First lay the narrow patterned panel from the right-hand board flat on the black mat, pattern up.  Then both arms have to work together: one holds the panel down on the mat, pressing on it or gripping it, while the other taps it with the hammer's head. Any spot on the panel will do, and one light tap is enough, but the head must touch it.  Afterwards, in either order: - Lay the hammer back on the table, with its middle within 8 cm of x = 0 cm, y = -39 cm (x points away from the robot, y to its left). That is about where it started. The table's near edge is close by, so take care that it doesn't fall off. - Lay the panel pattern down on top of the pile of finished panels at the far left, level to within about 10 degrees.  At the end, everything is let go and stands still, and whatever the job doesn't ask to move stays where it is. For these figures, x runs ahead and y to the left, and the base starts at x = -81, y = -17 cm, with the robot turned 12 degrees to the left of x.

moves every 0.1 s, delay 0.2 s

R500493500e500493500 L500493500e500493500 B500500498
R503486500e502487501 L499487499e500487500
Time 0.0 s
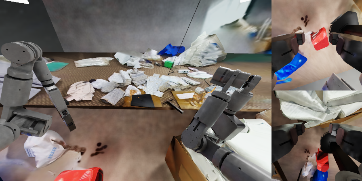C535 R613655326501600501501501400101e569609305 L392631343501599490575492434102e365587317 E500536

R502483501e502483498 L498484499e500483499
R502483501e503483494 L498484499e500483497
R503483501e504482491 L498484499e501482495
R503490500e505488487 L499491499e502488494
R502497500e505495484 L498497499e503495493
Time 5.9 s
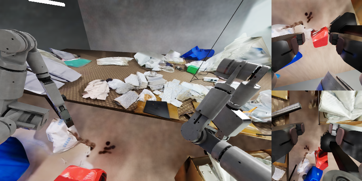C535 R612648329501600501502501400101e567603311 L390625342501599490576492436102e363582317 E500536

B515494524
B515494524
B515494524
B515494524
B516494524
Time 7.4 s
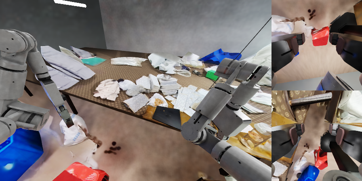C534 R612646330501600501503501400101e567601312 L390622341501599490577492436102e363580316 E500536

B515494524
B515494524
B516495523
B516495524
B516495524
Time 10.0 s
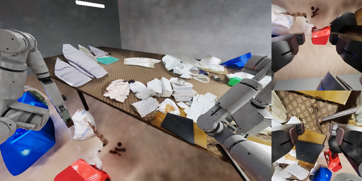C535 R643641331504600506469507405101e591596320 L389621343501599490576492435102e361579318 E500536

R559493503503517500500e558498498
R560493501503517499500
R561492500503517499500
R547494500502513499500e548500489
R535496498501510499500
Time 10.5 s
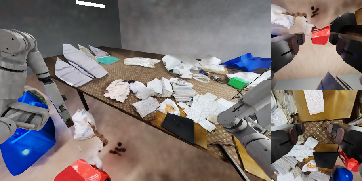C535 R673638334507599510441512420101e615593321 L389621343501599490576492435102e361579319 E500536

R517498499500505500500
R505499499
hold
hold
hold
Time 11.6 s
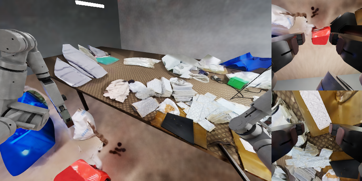C535 R695637330522597511421525444101e628599315 L389621343501599490576492435102e361579319 E500536

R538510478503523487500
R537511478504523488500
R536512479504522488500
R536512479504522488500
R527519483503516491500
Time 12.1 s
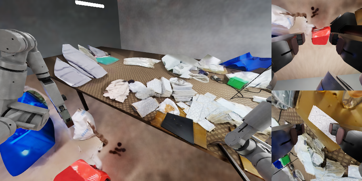C535 R718642318551586503414551489101e623617305 L389621343501599490576492435102e361579319 E500536

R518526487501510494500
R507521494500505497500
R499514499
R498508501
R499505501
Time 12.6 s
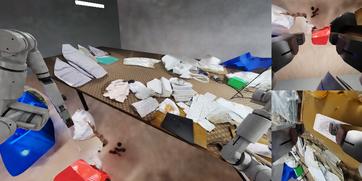C535 R726651313559581496420559506101e619627297 L389621343501599490576492435102e361579318 E500536

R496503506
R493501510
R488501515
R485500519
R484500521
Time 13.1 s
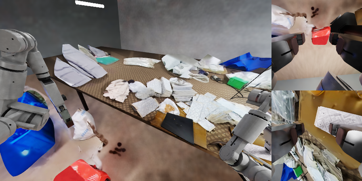C535 R724653315559581496419559506101e616628297 L389621343501599490576492435102e361579318 E500536

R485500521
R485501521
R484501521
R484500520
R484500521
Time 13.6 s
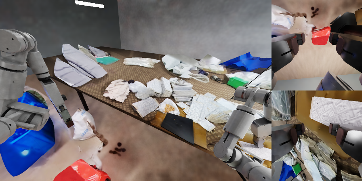C535 R715653326559581496419559506101e609626300 L389621343501599490576492435102e361579318 E500536

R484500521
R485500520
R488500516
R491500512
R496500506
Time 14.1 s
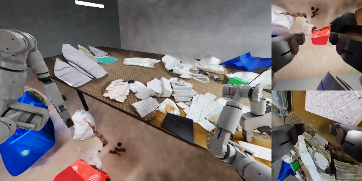C535 R708653336559581496419559506101e605624303 L389621343501599490576492435102e361579318 E500536

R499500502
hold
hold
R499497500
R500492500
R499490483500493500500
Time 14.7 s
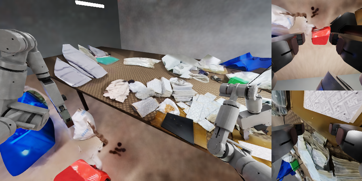C535 R707652338559581496419559506101e603624303 L389621343501599490576492435102e361579318 E500536

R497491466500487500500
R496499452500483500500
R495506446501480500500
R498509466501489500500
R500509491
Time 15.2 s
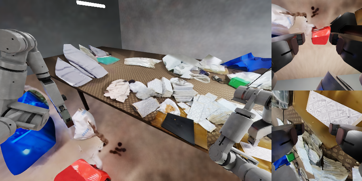C535 R704650321557581511420558484101e604630296 L389621343501599490576492435102e361579319 E500536

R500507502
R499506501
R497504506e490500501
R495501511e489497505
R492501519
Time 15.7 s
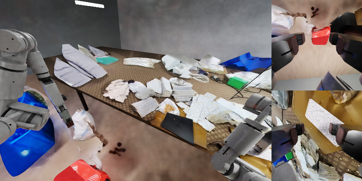C535 R705653319558581512421559483101e604634291 L389621343501599490576492435102e361579319 E500536

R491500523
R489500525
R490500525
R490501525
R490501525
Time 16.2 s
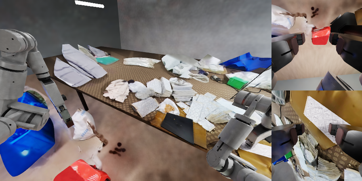C535 R700653329557581512421559484101e599632294 L389621343501599490576492435102e361579318 E500536

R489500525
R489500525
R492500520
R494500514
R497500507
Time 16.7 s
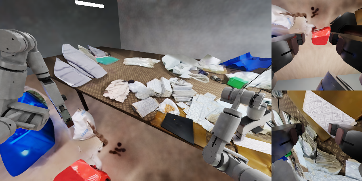C535 R695653341557581512421559484101e595629297 L389621343501599490576492435102e361579318 E500536

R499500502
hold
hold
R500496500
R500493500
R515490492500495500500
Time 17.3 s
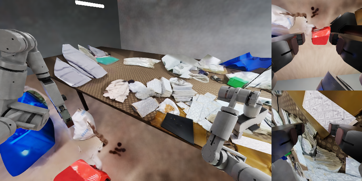C535 R694653343557581512420558484101e596628298 L389621343501599490576492435102e361579318 E500536

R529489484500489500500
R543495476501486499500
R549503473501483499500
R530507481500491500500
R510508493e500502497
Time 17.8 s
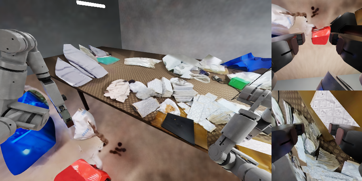C535 R708651337553581525427559465101e605629297 L389621344501599490576492435102e361579319 E500536

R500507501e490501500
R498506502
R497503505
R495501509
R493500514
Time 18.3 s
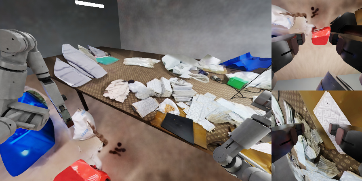C535 R711653336553581525427559465101e608630296 L389621343501599490576492435102e361579319 E500536

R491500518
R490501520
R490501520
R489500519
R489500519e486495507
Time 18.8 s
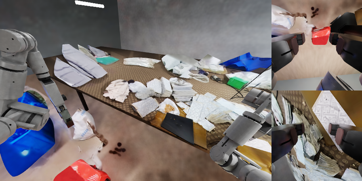C535 R708653343553581525427559465101e605629297 L389621343501599490576492435102e361579319 E500536

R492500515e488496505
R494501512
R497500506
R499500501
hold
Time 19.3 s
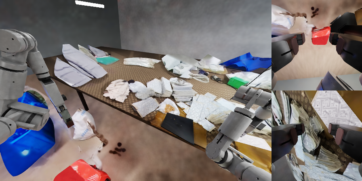C535 R704653350553581525427559465101e600627299 L389621343501599490576492435102e361579319 E500536

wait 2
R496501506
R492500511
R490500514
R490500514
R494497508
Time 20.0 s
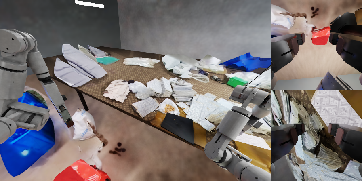C535 R702653353553581525427559465101e599626300 L389621343501599490576492435102e361579319 E500536

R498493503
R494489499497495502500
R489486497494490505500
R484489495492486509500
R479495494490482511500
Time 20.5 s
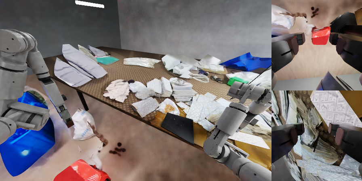C535 R696651356549584525427555458101e599622304 L389621343501599490576492435102e361579319 E500536

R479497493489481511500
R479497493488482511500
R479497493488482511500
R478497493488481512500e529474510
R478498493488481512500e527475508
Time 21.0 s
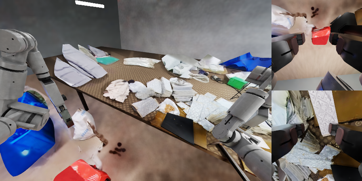C535 R684649353524595518440529426101e612608314 L389621343501599490576492435102e361579319 E500536

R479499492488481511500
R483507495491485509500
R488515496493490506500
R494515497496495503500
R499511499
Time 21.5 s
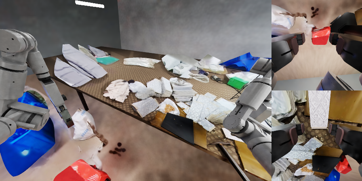C535 R672651350500600501465502406101e622597318 L389621344501599490576492435102e361579319 E500536

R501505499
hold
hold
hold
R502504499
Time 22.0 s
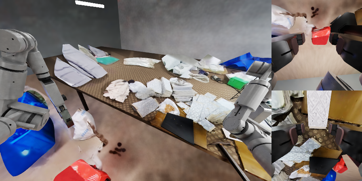C535 R672654349500600500466500406101e622598318 L389621343501599490576492435102e361579319 E500536

R505508497
R505512496
R504514497
R502514498
R501513499e492505500
R500510500e491502501
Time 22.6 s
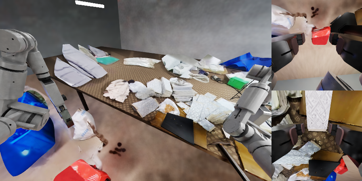C535 R674660348500600500466500406101e622601316 L389621343501599490576492435102e361579319 E500536

R497507501
R499504500
hold
R500500500500500500475
R500500500500500500475
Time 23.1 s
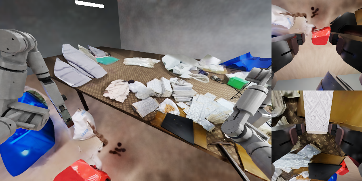C535 R675663348500600500466500406101e621603316 L389621343501599490576492435102e361579319 E500536

R500501500500500500507
hold
hold
hold
hold
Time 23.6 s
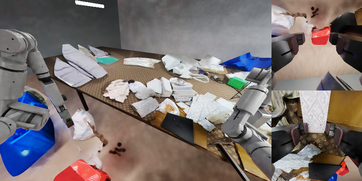C535 R675663347500600500466500406076e621603316 L389621343501599490576492435102e361579319 E500536

hold
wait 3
R500487500
R500475500
R501470501
R501470501
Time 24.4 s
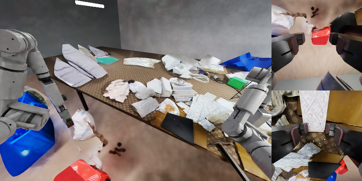C535 R674660348499600500466500406076e621601316 L389621343501599490576492435102e361579319 E500536

R501482501
R501494500
hold
hold
hold
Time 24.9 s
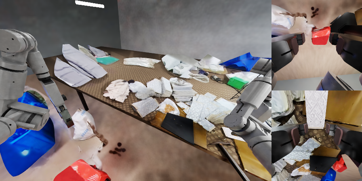C535 R674651348499600501466500406076e622595319 L389621343501599490576492435102e361579319 E500536

R502505501500500500526
R503510503500500500526
R503515503500500500509
R503518503
R502517501
R501515499
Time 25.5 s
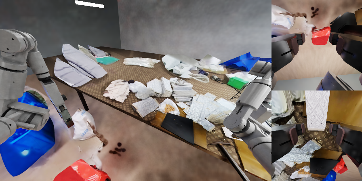C535 R676656349500600501466501406101e622597318 L389621343501599490576492435102e361579319 E500536

R500514500
R500514500
R499511500
R499508499
R499504500
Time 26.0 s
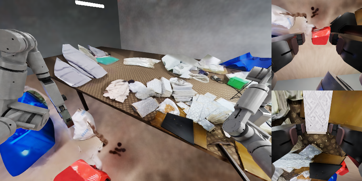C535 R677662349500600500466500406101e622601316 L389621343501599490576492435102e361579319 E500536

R500503500
R500500500500500500500 B500500500
R500500500
R498498500
R499497500
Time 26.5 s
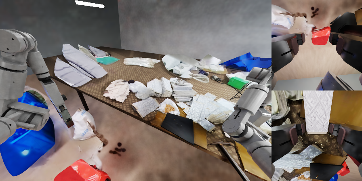C535 R677662349501600501465501406101e622602316 L389621343501599490576492435102e361579319 E500536

hold
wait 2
R496500501500499501500
R491500503499498501500
R494502502
R498504501
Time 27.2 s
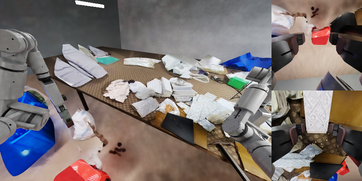C535 R676662349500600501466501406101e622601316 L389621344501599490576492435102e361579319 E500536

R499504500
R499504500
R500502500
hold
hold
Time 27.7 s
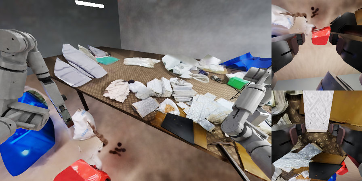C535 R674663350500600500467500406101e621602316 L389621343501599490576492435102e361579319 E500536

hold
R500502500
R500503500
R500502500500500500477
R500501500500500500477
hold
R499500500500500500515
hold
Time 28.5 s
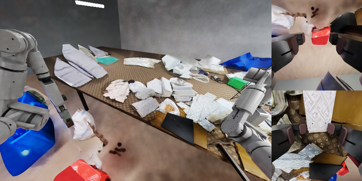C535 R675663350500600500466500406078e620602316 L389621343501599490576492435102e361579319 E500536

hold
hold
hold
hold
hold
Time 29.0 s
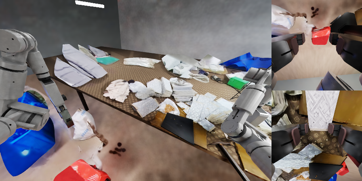C535 R675663350500600500466500406076e620602316 L389621343501599490576492435102e361579319 E500536

hold
R500488500
R500476501
R501470501
R501470501
R501482501
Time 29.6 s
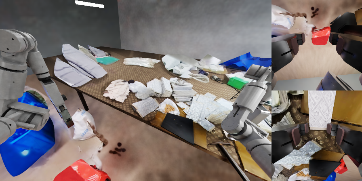C535 R673656350499600500467500405076e621598318 L389621343501599490576492435102e361579319 E500536

R501495500
hold
hold
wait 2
R499504493500503500526
R497509487500505500526
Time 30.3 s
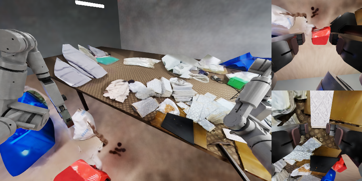C535 R673651351499600500467500405076e622595319 L389621343501599490576492435102e361579319 E500536

R498514491500503500509
R500517497
R499516500
R499514500
R499512500
